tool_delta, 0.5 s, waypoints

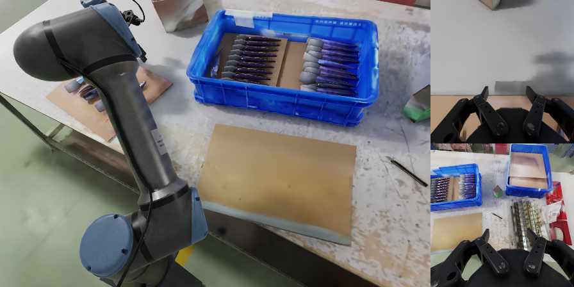R 489 339 196, 20 88 43, 91 -1 -41, 88. L -414 739 953, 15 97 21, 80 0 -60, 88. Camera 766, -9 83 54, 99 10 0

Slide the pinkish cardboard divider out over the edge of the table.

L497501516500500500500
